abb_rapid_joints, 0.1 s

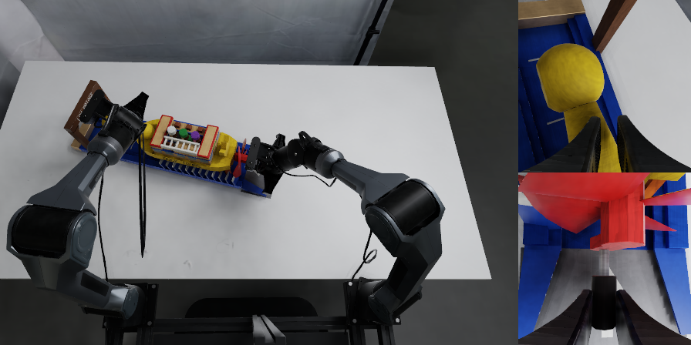R joints 49 114 -67 24 29 -64, 340 -29 48, 21 38 -90, 96 -25 11, 16. L joints -11 102 -69 41 37 -97, 444 329 130, 55 33 -77, 78 -54 32, 12. Camera -6 2 851, 38 -2 -92, -1 -100 2
T_ROB_R: MoveAbsJ [49.0,113.6,-66.8,23.8,28.8,-64.2], vmax, fine, tool0;
T_ROB_R: g_MoveTo 16.2;
T_ROB_L: MoveAbsJ [-11.1,101.6,-69.0,41.0,37.1,-96.7], vmax, fine, tool0;
T_ROB_L: g_MoveTo 11.9;

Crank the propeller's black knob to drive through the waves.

T_ROB_R: MoveAbsJ [51.2,111.7,-65.6,22.9,28.2,-61.9], vmax, fine, tool0;
T_ROB_R: g_MoveTo 0.0;
T_ROB_L: MoveAbsJ [-10.1,101.8,-69.3,40.7,36.7,-95.4], vmax, fine, tool0;
T_ROB_L: g_MoveTo 12.2;
